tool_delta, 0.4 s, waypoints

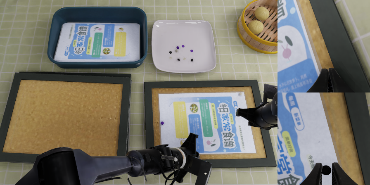R 355 797 263, 2 99 15, 97 1 -24, 9. L 176 841 163, 55 81 19, -32 41 -85, 0. Camera 866, 0 91 41, 100 0 0

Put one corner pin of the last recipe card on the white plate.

R653422500503508480491 L495505503498498500501
